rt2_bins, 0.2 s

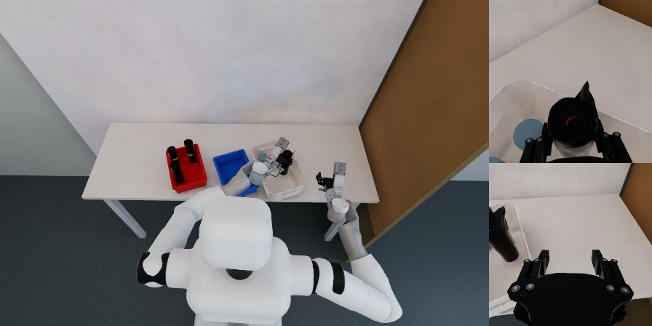R 481 -356 205, 88 -7 -47, -7 -100 0, 57. L 603 -186 158, 68 -53 -50, -62 -79 0, 45. Camera -167 -27 1236, 56 3 -83, 5 -100 0

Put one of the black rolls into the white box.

0 128 128 128 128 128 128 52 128 129 116 128 128 128 157
